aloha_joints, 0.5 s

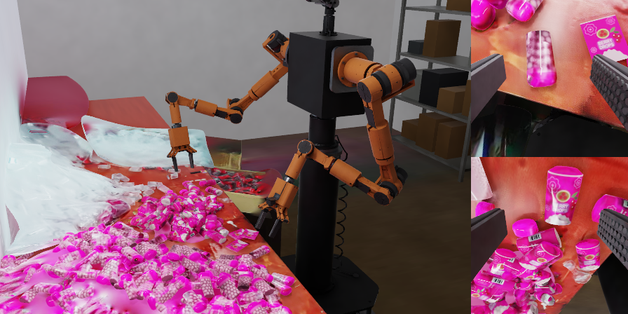R joints 130 -65 -85 -66 34 115 67, 447 -423 88, -6 29 -96, -97 -24 -1, 71. L joints -68 -94 154 -120 53 97 -61, 329 212 75, 51 14 -85, 27 -96 0, 69. Camera 948 1616 910, -32 -88 -34, -94 34 0
[-1.186, -1.641, 2.683, -2.099, 0.925, 1.700, -1.056, 0.95, 2.262, -1.132, -1.491, -1.146, 0.588, 2.011, 1.174, 0.98]

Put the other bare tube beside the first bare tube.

[-1.281, -1.675, 2.699, -2.169, 0.850, 1.782, -0.922, 1.00, 2.260, -1.129, -1.492, -1.145, 0.585, 2.012, 1.177, 0.99]
